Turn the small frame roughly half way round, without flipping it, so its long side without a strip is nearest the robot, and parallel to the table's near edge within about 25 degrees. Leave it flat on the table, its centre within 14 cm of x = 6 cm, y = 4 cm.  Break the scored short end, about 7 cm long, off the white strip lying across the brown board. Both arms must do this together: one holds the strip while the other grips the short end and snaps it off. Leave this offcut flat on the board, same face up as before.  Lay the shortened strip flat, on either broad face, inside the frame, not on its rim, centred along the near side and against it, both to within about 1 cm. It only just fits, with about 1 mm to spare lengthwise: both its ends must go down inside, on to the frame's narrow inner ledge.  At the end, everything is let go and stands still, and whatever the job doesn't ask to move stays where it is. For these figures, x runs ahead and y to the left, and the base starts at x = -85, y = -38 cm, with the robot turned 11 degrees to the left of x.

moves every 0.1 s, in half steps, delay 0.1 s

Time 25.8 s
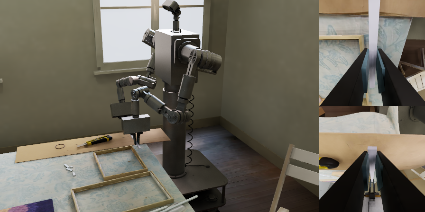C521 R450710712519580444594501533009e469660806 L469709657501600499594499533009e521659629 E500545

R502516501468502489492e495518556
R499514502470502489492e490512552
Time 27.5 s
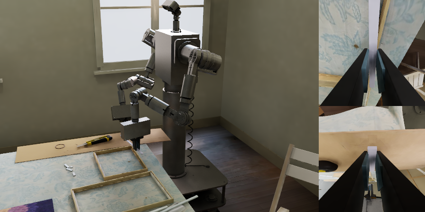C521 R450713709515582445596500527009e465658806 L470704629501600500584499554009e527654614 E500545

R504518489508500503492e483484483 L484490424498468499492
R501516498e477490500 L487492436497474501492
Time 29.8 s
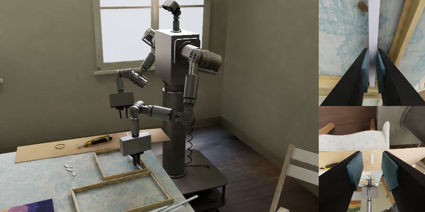C521 R445700729513586450596501527030e452656822 L472717613501600500590499543009e534652607 E500545

L512506502500518500492
L506508500500510500492
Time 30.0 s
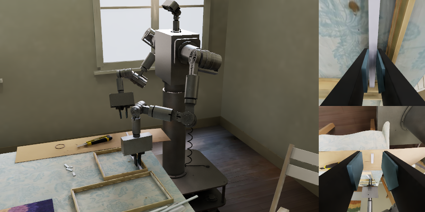C521 R445700729513586450596501527030e452656822 L473717613501600500593499536009e535651606 E500545

L503510499
L501506498
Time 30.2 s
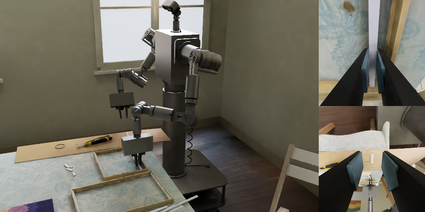C521 R445700729513586450596501527030e452656822 L473718613500600500593499536009e536651606 E500545

hold
hold
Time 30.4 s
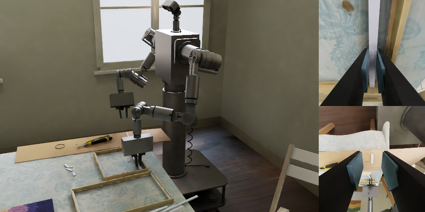C521 R445700729513586450596501527030e452656822 L474718613500600501593499536009e536652606 E500545

hold
L500502500500500500514
L500502500500500500508
hold
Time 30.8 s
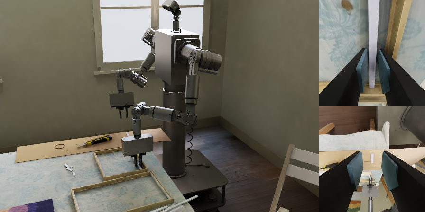C521 R445700729513586450596501527030e452656822 L474718613501600501593499536018e536652606 E500545

hold
hold
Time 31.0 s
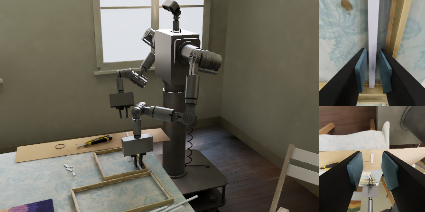C521 R445700729513586450596501527030e452656822 L474718613501600501593499536018e536652606 E500545

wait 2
L500486500
L500472500
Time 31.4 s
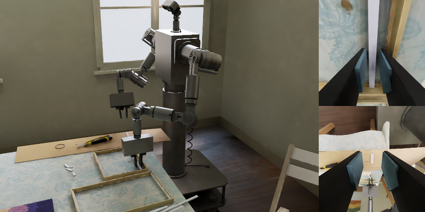C521 R445700729513586450596501527030e452656822 L474718613501600501594499535018e536651606 E500545

L498470499
L498470499
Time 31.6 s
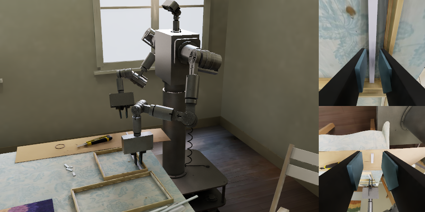C521 R445700729513586450596501527030e452656822 L474715613500600501594499535018e536651605 E500545

L500484500
hold
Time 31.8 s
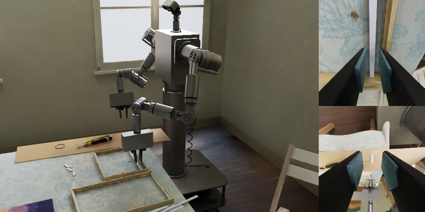C521 R445700729513586450596501527030e452656822 L473712613500600501594500535018e535650604 E500545

hold
hold
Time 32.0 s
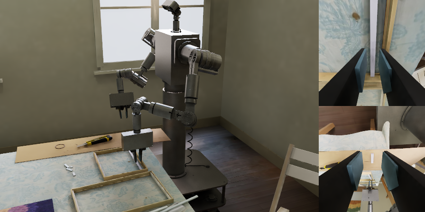C521 R445700729513586450596501527030e452656822 L473712613500600501594500535018e535650604 E500545

L501500526498498499535
L503500552498498499535
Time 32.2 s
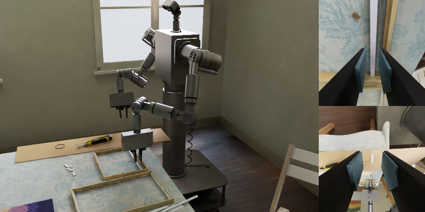C521 R445700729513586450596501527030e452656822 L474711615500600499593500537033e535651605 E500545

L493504568501500498519
L485508573
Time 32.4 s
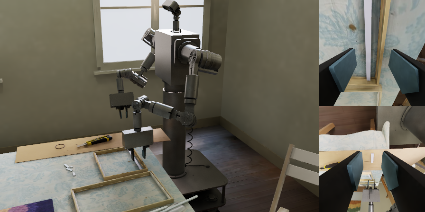C521 R445700729513586450596501527030e452656822 L474712620501600500593499537052e534652608 E500545

L487522548
L493536519
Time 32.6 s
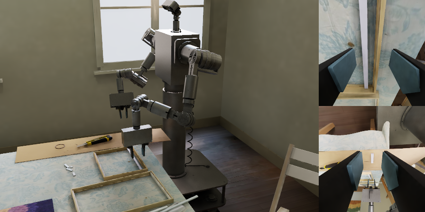C521 R445700729513586450596501527030e452656822 L472713627501600500593499537052e531654612 E500545

L506530508
L514520507
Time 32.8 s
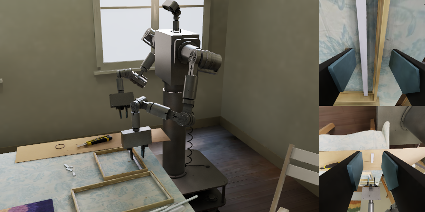C521 R445700729513586450596501527030e452656822 L472717628502600500593498537052e531655613 E500545

L519510507
L521504507
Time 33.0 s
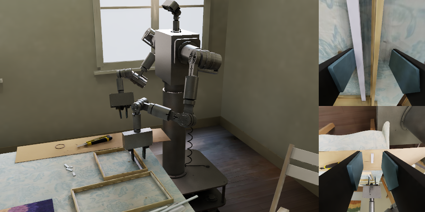C521 R445700729513586450596501527030e452656822 L473718630502600500593498537052e533656614 E500545

L519502507
L516502508
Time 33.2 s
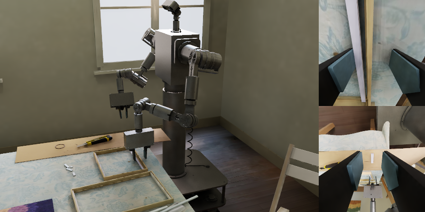C521 R445700729513586450596501527030e452656822 L475718631501600500593499537052e534657614 E500545

L509502503
hold
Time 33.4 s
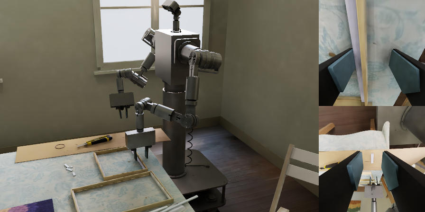C521 R445700729513586450596501527030e452656822 L477718631501600500593499536052e536657614 E500545

L496488499
L494476498
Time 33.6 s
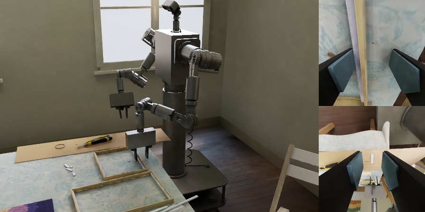C521 R445700729513586450596501527030e452656822 L477718631501600500593499536052e536657614 E500545

L487456500
L481442500
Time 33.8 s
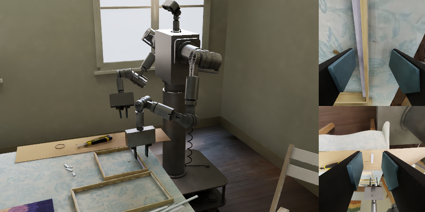C521 R445700729513586450596501527030e452656822 L476714631502600500593498536052e534656613 E500545

L473428503
L469420508
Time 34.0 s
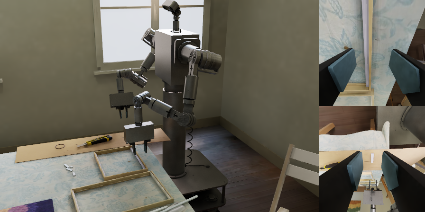C521 R445700729513586450596501527030e452656822 L475707631502600500593498536052e530654613 E500545

L467418509
L467418509
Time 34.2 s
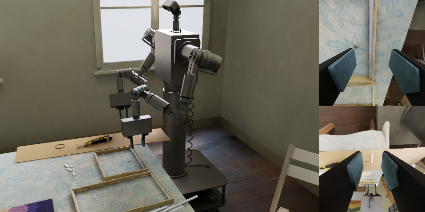C521 R445700729513586450596501527030e452656822 L471699632502600499593498537052e524652613 E500545

L471432509
L476446506
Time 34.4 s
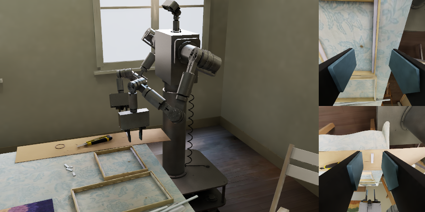C521 R445700729513586450596501527030e452656822 L468690632502600499593498537052e519648613 E500545

L489474502
L496494501
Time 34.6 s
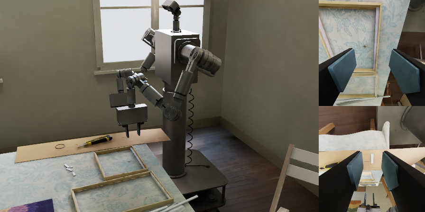C521 R445700729513586450596501527030e452656822 L466685633501600500593499536052e515646614 E500545

hold
hold
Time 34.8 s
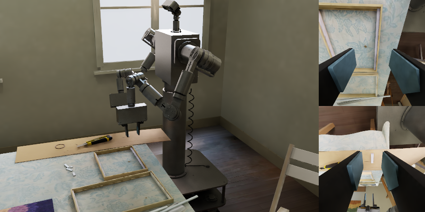C521 R445700729513586450596501527030e452656822 L466685633501600500593499536052e515646614 E500545

hold
hold
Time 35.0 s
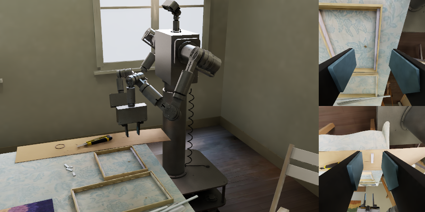C521 R445700729513586450596501527030e452656822 L466685633501600500593499536052e515646614 E500545

hold
hold
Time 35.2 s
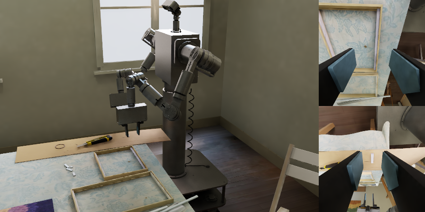C521 R445700729513586450596501527030e452656822 L466685633501600500593499536052e515646614 E500545

hold
hold
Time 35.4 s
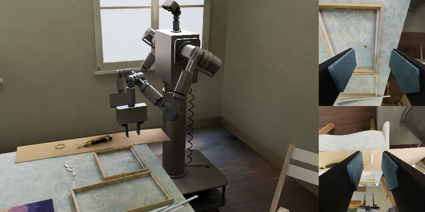C521 R445700729513586450596501527030e452656822 L466685633501600500593499536052e515646614 E500545

hold
hold
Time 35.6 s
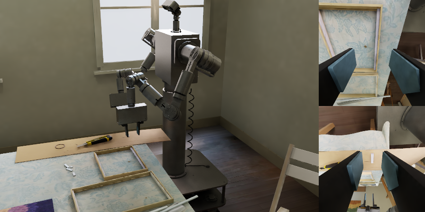C521 R445700729513586450596501527030e452656822 L466685633501600500593499536052e515646614 E500545

hold
hold
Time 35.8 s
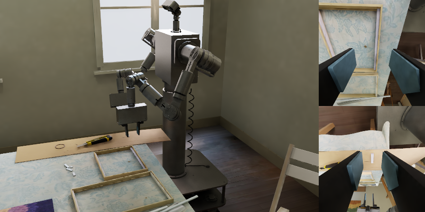C521 R445700729513586450596501527030e452656822 L466685633501600500593499536052e515646614 E500545

done
